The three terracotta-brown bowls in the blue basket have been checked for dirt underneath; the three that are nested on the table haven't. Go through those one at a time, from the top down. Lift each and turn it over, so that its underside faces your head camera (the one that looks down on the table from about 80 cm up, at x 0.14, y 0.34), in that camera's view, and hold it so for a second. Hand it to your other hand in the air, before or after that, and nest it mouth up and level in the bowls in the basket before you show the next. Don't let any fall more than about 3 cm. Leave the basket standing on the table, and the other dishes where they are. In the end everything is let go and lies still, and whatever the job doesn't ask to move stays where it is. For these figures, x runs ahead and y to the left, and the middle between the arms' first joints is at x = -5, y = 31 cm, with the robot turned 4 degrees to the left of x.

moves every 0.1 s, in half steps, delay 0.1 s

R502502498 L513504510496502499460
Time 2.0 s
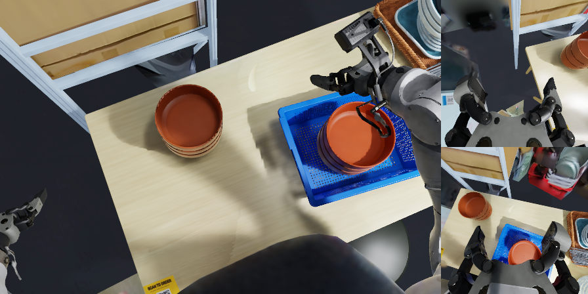C574 R557678346451559563580502560121e616688250 L395700282488557582599500514121e453698180

R502506498496502499500 L525506520494504499460
R505510497494502497500e538472500 L543508535490506497460
R507512497494502497500e551462499 L556512543486508496460e481496517
R513516496493502493500 L560510547486510496463e473494516
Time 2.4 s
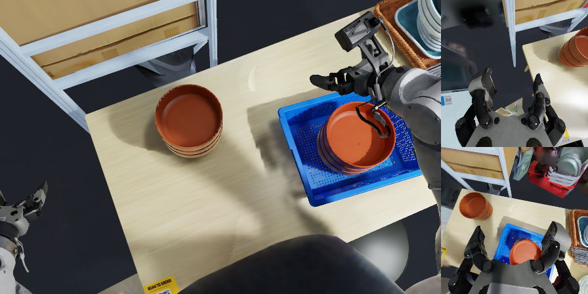C574 R558679346451561563581504559121e619686250 L401702286491561578599499512073e453697183

R511520494491502495500 L558514545486510498477
R511520494490502497500e533470499 L558514545486510498491
R513520494490504497500e540462500 L562512548486510498500
R513518494493502493500 L543506535490506499500e469490518
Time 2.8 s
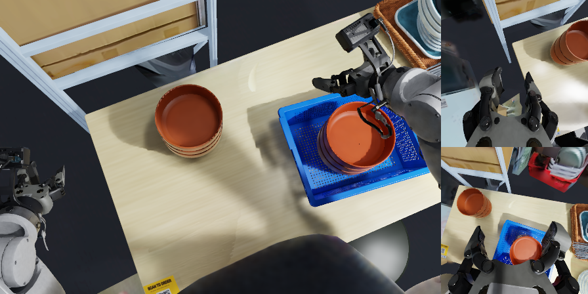C574 R560682345454565560582505557121e625681250 L413705295497569572600499505044e449696188

R509520493491502495500 L543506535490506497500e463488517
R511524492488504496500e526468504 L547512537486508498500
R513524492489504494500e532460503 L560512545486510498500
R515518494491502493500 L543508535490506499500e478486529
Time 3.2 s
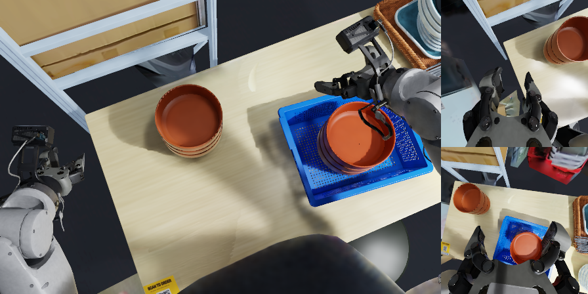C574 R562685344457570557584507555121e630676250 L422707302502575566600497501043e444694194

R511518494491502495500 L544508533490506499500e470484528
R513522494490504497500 L547512537486508498500
R513524494488506496500e525462506 L560512545486510498500
R511518494490504497500e529454506 L541506534490508499500
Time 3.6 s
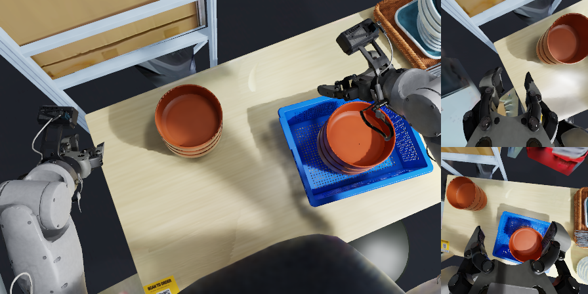C574 R564689342460575553585508552121e633672251 L432709309506580559600495496043e441691202

R515518494491502493500 L544506533490506497500e476476537
R515522492489504494500 L551510540486506496500e473470545
R515524492489504494500 L556514545486510500500
R509516495492502497500e515466506 L540508532490508499500
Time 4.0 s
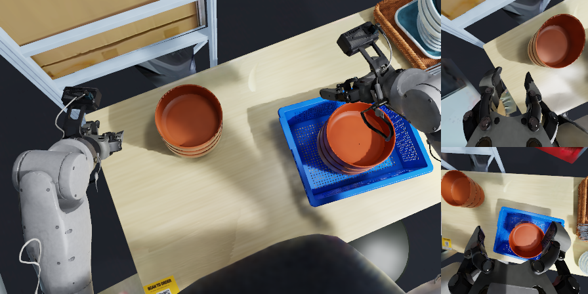C574 R567693341464580549587509549121e636666252 L442711317511585552599492492043e439687211

R509514495492502497500e519460509 L542508532490506499500
R515520494491504493500 L549510540486508498500e492462553
R513522492489504494500 L562510544486510496500e493454562
R509514495492502497500 L534506531490506501500
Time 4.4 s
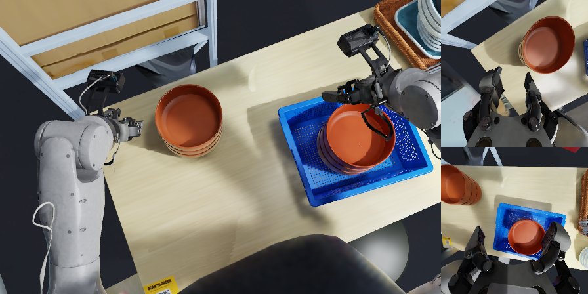C574 R569696340467583545588510546121e639660253 L452714324515589544599489487043e440682221

R508508499494502497500e509472505 L528514526492504499500
R507508497e511468506 L529518524494502499500
R508510497497502495500 L529520522494504499500e498474528
R507510495 L524516518494504499500e493472523
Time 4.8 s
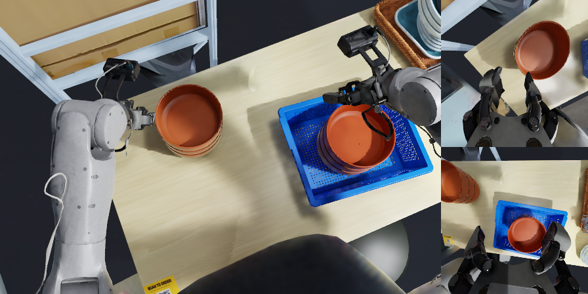C574 R570698340469585542589510545121e640657254 L458716329517591538598488485043e442677228

R505508497496500497500 L510512514
R502506498e505482505 L508510511
R502504498 L511510510498502500500
R504502499498502500500 L505512505e491486509
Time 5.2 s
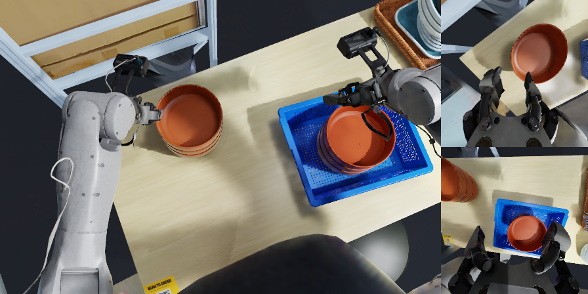C574 R570699339470586541589510544121e640655255 L461719331518592536598487484043e441673232

R504504499 L505510505e485486506
R502502500 L497512504
R502504498498500498500e503482505 L499512504
R502504498e505480505 L502510502
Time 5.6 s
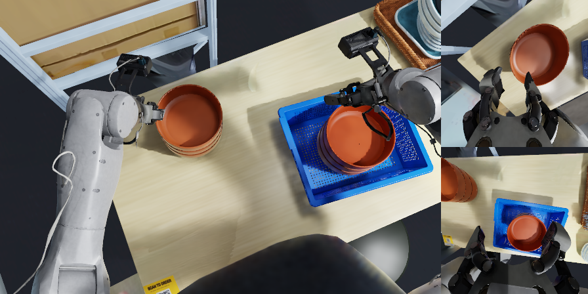C574 R571699339470587540590510543121e641654255 L461721332518592535598487483043e440672233

R504504499 L504506503
Le493492503
Le493492503
L496500501
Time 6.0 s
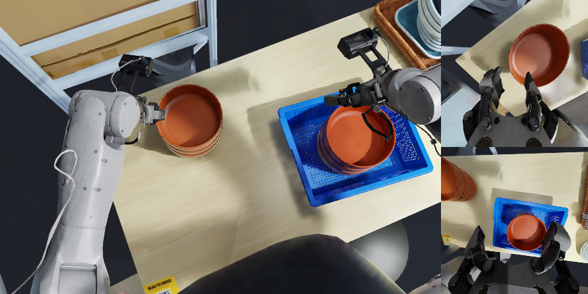C574 R571700339471587540590510543121e641652255 L462722333518592535598487483043e440671233

hold
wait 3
L497508504
L497516510
L498534514
